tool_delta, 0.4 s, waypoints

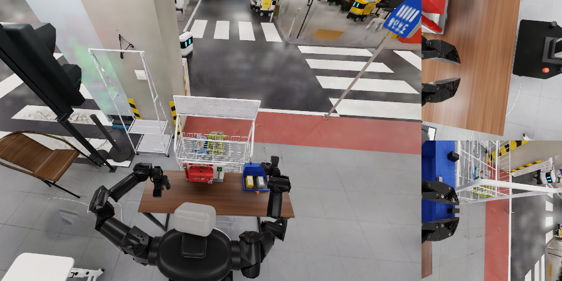R 458 1142 666, 3 62 79, 100 0 -5, 26. L -322 1161 456, 0 100 0, -100 0 -8, 28. Camera 1357, 1 79 62, 100 -1 0

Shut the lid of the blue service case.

R501500500500500500491 L500500500500500500501
